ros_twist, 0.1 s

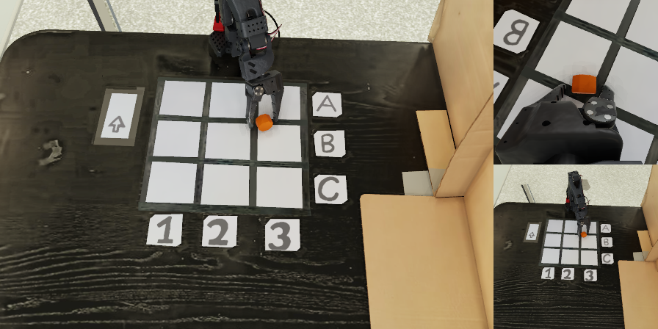R 175 91 17, 47 27 -84, 49 -87 -1, 45. Camera 767 82 803, -52 -2 -85, -10 99 3

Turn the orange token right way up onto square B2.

twist: {linear: {x: 0.008, y: 0.006, z: -0.003}, angular: {x: -0.69, y: 1.24, z: 0.02}}
gripper: {position: 0.046}
